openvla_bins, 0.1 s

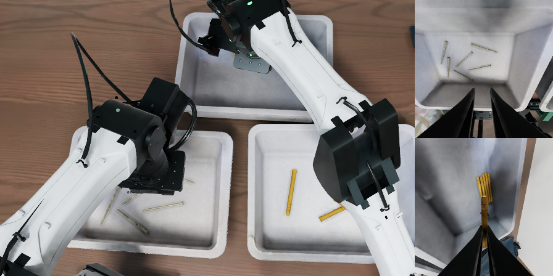R 108 -172 863, 25 -3 97, 21 -97 -8, 7. L -83 81 777, 6 38 92, 100 5 -8, 25. Camera 873, -10 -38 -92

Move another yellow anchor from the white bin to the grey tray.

127 128 137 128 126 123 5 128 128 128 126 121 111 71
